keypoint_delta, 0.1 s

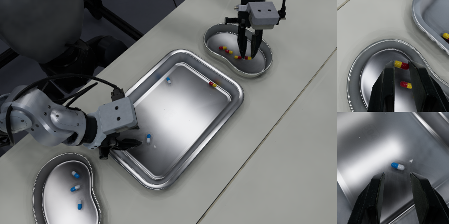R -69 512 202, 68 71 18, 23 3 -97, 29. L 174 501 392, 1 76 -65, -100 -3 -5, 16. Camera 549, -1 90 44, 100 1 0

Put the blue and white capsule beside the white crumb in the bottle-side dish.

R503500502499501501502500493 L502500503511503503496502503
